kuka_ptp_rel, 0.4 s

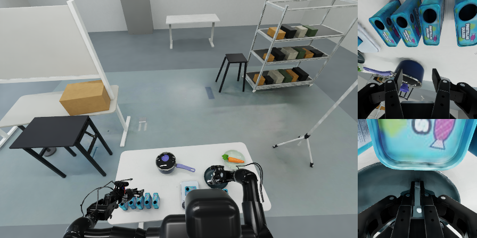R joints 87 -8 -49 66 -12 19 -22, 399 -194 23, 17 0 -99, 1 100 0, 10. L joints -105 85 56 -102 78 -13 -18, 317 357 176, 48 -39 -79, 29 92 -27, 56. Camera -77 63 1296, 69 0 -73, -3 -100 -3

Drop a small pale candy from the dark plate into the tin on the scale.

R: PTP_REL {A1 11.44, A2 -2.93, A3 0.15, A4 14.09, A5 -9.10, A6 1.16, A7 2.98}
R: GRIP(0.0)
L: GRIP(56.2)
